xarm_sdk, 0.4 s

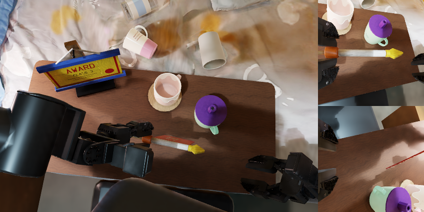R 199 -223 153, 11 63 -77, 93 -33 -14, 34. L 254 64 239, 23 -49 -84, -95 6 -30, 22. Camera 164 24 925, 26 3 -97, 10 -99 0
right.set_servo_cartesian([198.7, -222.5, 153.0, -169.8, -38.4, 64.2])
right.set_gripper_position(348)
left.set_servo_cartesian([253.8, 63.6, 238.6, -160.3, -26.9, -102.7])
left.set_gripper_position(223)

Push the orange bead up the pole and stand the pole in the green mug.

right.set_servo_cartesian([192.9, -282.8, 165.1, -173.8, -47.5, 60.1])
right.set_gripper_position(398)
left.set_servo_cartesian([262.3, 50.7, 281.1, -157.1, -38.4, -101.8])
left.set_gripper_position(0)
